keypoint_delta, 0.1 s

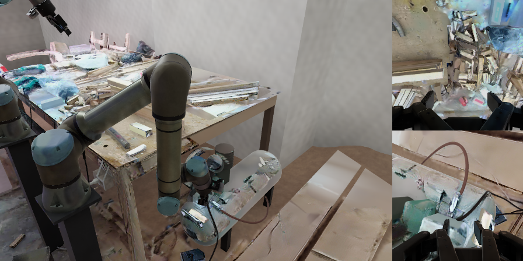R 54 860 945, 17 89 42, -31 45 -83, 44. L -661 219 1446, 33 87 36, -71 -2 70, 88. Camera 649, 0 48 88, 100 0 0

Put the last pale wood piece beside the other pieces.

R489549475523489501513493519
